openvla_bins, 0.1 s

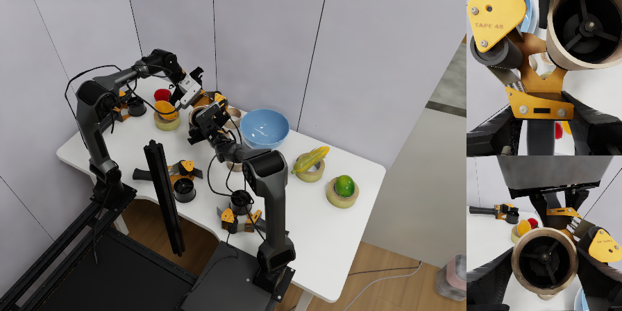R -111 -130 1285, -41 -53 74, 82 -58 4, 83. L -138 -215 1338, 37 40 84, -63 77 -9, 54. Camera 1144, 1 -63 -77

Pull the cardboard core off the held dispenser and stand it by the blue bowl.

127 126 123 130 127 128 170 128 127 129 129 128 128 76
